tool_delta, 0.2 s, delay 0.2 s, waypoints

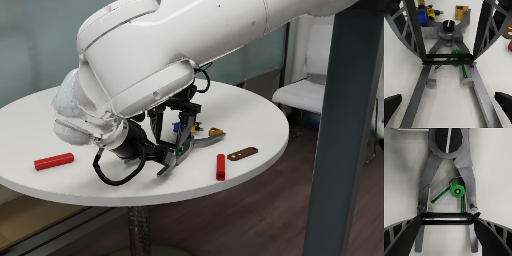R -57 415 898, -14 97 -21, 82 0 -57, 64. L -90 434 851, 43 64 63, 82 1 -57, 106. Camera 465, 0 39 92, 100 0 0

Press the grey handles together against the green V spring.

R500500500500500498459 L499501514500500499501
